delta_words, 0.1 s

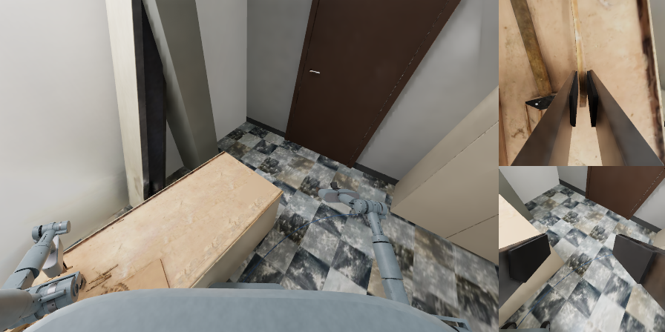R 437 762 559, 4 67 74, 100 -5 -2, 88. L -884 944 204, -27 94 -21, -59 1 81, 11. Base. Camera 1016, 1 72 69, 100 -1 0

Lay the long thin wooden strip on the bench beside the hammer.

R right 0 tipaway 0 close 1 L down 3 away 2 tipaway 0 close 3 B500500500
